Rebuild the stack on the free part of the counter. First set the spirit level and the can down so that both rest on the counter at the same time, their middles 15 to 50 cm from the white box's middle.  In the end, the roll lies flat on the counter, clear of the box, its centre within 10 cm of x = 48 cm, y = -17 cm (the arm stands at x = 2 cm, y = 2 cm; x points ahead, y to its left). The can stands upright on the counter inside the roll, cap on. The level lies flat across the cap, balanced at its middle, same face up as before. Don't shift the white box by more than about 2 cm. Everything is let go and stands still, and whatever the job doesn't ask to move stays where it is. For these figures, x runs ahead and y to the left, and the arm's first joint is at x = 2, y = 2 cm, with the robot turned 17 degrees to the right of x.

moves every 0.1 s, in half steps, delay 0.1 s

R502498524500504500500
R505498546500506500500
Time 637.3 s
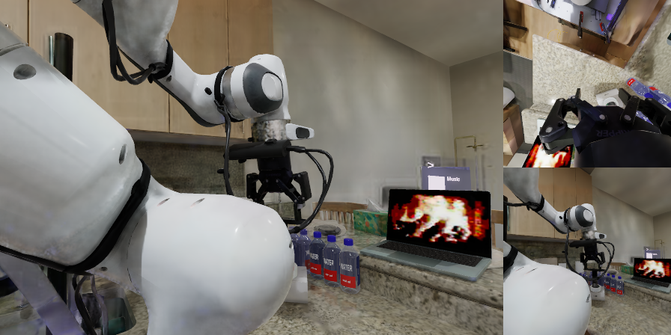C498 R516527390507599511417499556088e448452282

R509494594499528502500
R513492636498550506500
R516494652497570509492
R520498653498582512492
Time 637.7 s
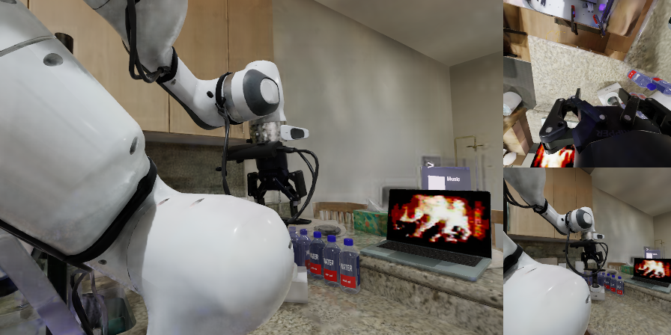C498 R516526400509599511426500568087e451448289

R523500646497588514491
R521498639499592515500
R519494632499592515494
R517492627499592515500
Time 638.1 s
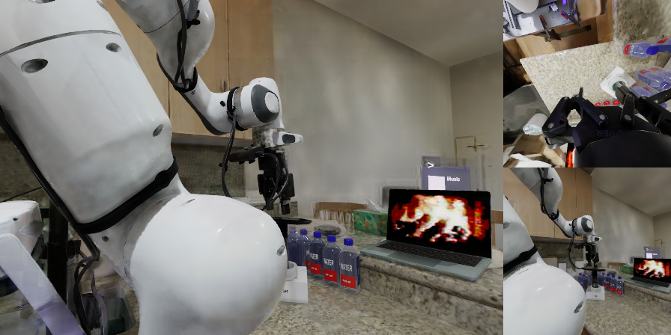C498 R518526419508600506462498592076e459440309

R518492623498592512494
R519492621494594511500
R520494630493592513500
R520494641493592513500
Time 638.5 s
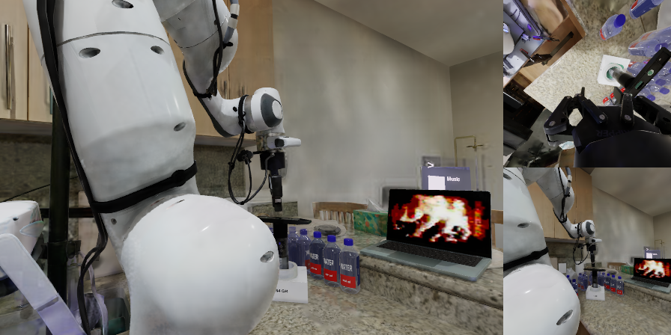C498 R520526437506600504508496600069e471437325

R522498659495576513500
R524502672495560513500
R523510650496538511500
R518516623496522511500
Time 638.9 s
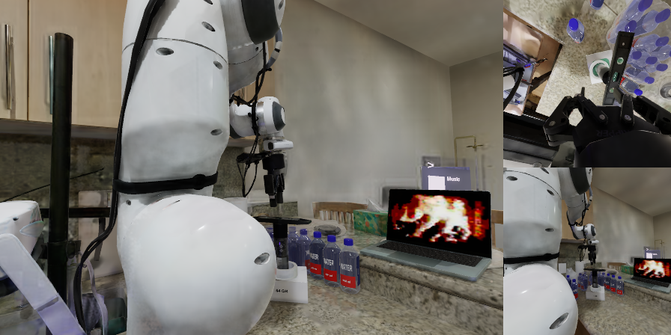C498 R522526457504600502542497591069e489440340

R512514579497512509500
R506504542496508505500
R504494518497506501500
R501486504496506499500
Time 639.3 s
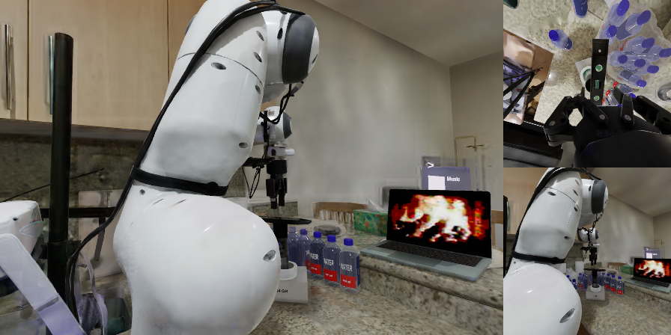C498 R524529470499600501547499588069e503446351

R501486498496504499500
R501488496
R503494499
hold
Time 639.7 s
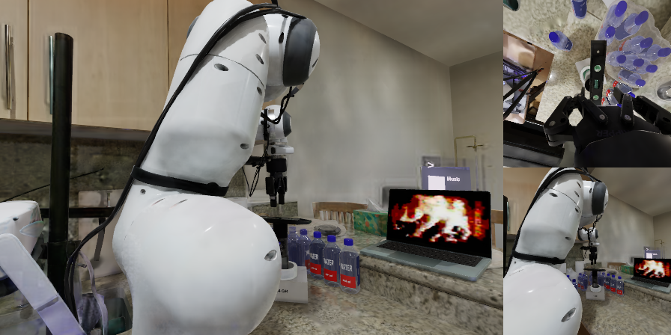C498 R524528470500600500548500588069e503447352

hold
hold
hold
hold
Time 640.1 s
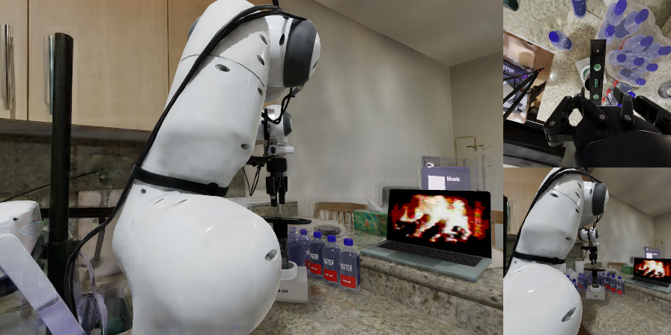C498 R524528470500600500549500587069e503447352

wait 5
R501518498
R501538498
R501554498
R500566500
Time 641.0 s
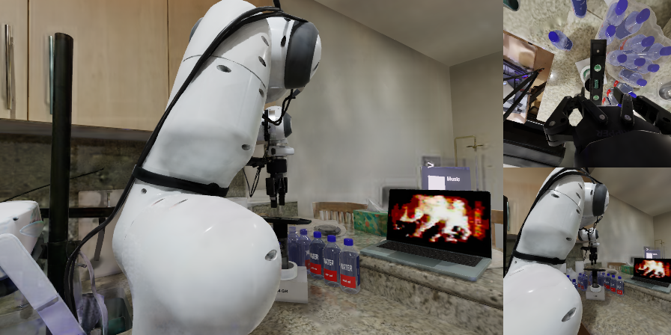C498 R524529470499600499549501587069e504447353

R501562504
R502552505
R503540503
R506530502506500496500
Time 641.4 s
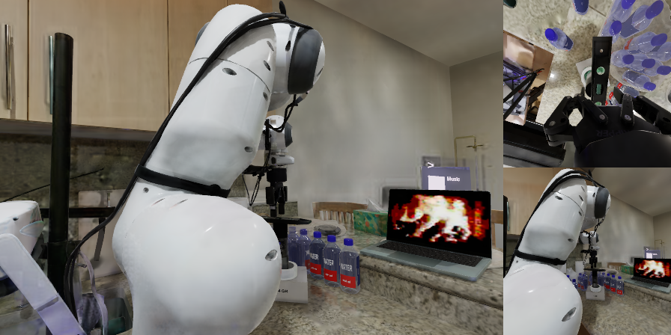C498 R523537470498600497548503588069e506449354

R506520502506500496500
R506514502506500496500
R506510502506502496500
R506510502506502496500
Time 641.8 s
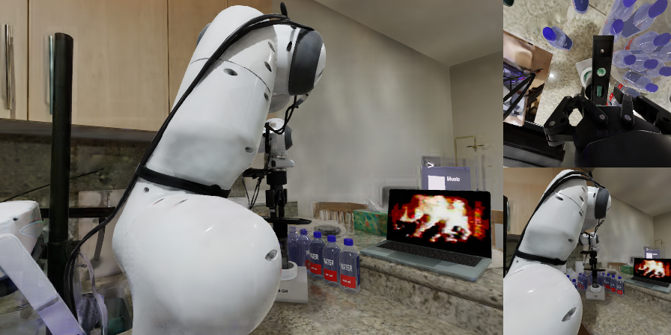C498 R523539470498600498548503588069e506449354

R506510500505502498460
R506510500503500497460
R505508498503500497460
R503502497503500497460
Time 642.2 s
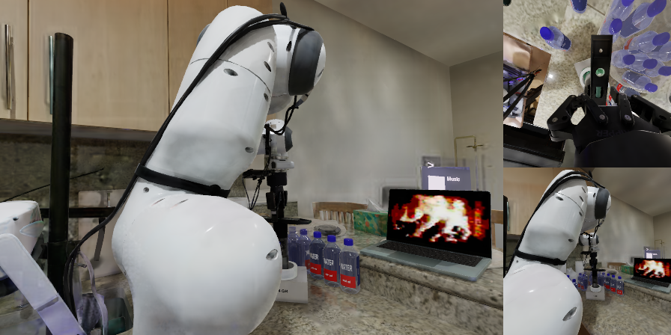C498 R524540470499600499549502587051e506449355

R501498496501500498460
R500496494501500498460
R501478492500500500460
R501460492500500500460
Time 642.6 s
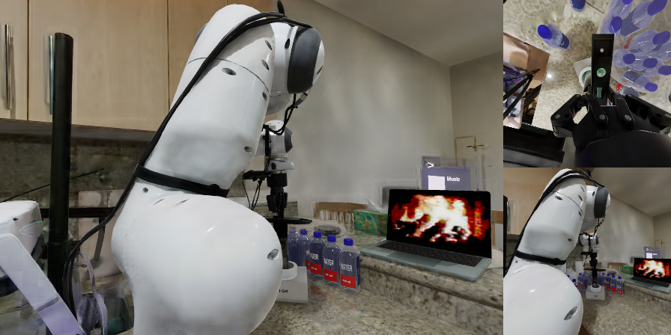C498 R524541470500600500549500587039e505448353

R514444460
R524432426
R538446380496502505490
R549462343496504505490
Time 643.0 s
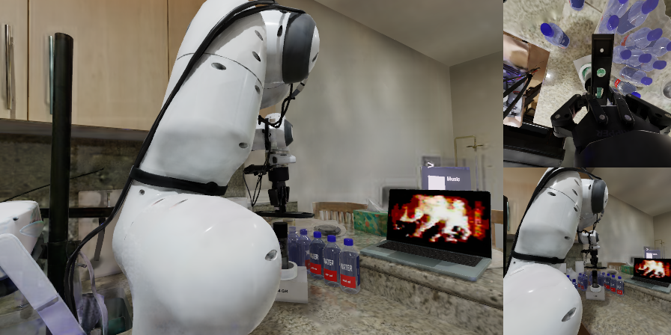C498 R527534466501600502550498587039e501445349

R551502327497506503490
R549532326497506501490
R541572343500508500490
R533598359500508500490
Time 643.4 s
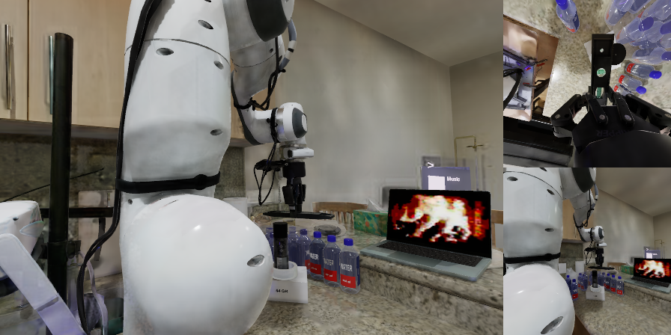C498 R537534444500600500555500584039e490439337

R524624383501508503490
R520638403501508503490
R513650428503506503490
R509656446502504505490
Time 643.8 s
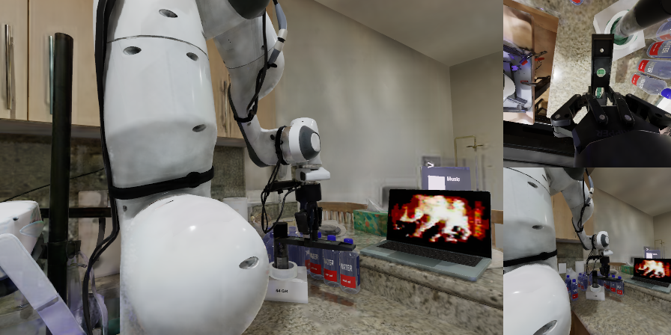C498 R543555423502600499561499579039e486437333

R504662465501502504490
R505668480501502504490
R503658499
R500646511500500506490
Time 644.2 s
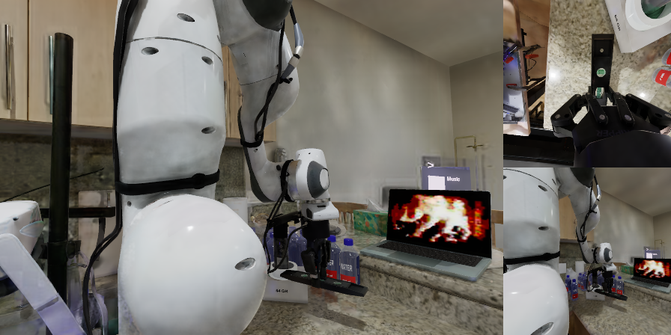C498 R544575415503600500563498578039e493439336

R499618521500500506490
R497594527500500506490
R496570530
R497552533
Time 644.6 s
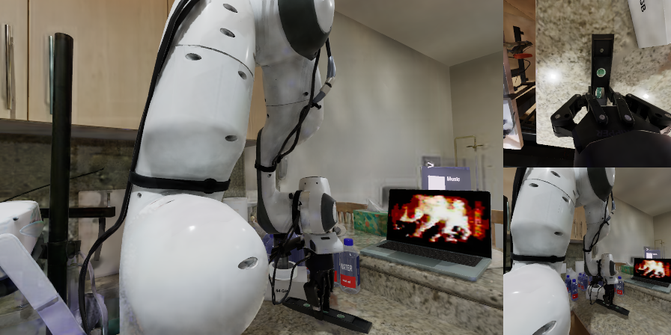C498 R544594413501600500564500577039e507444342

R501538532
R502530530
R502522530
R501516528
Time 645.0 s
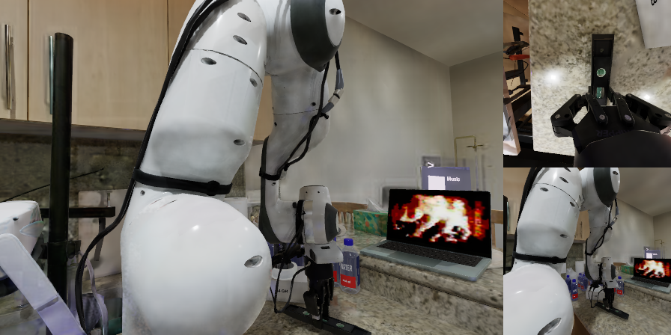C498 R544597414501600500564500577039e510446344

R501512528
R501512526
R501512526
R501512526
